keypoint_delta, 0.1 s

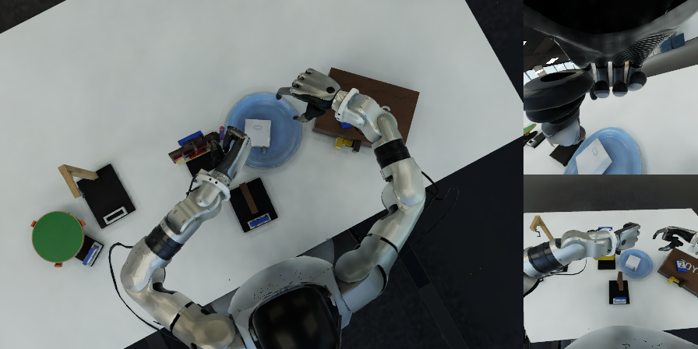R 61 1189 222, -58 76 -30, 63 19 -75, 46, tips -9 -63 138, -9 -122 136, 5 -76 88, 19 -80 86, 30 -85 75. L -77 1146 162, -44 49 76, 89 11 44, 20, tips -1 79 133, -3 113 133, 7 79 84, 22 81 85, 36 82 77. Camera 1339, 0 100 7, 100 0 0

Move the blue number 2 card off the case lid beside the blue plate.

R525491490504507513514513508t500500500m500500500l500500500 L500500500504501502496500498t500500500i500500500l500500500
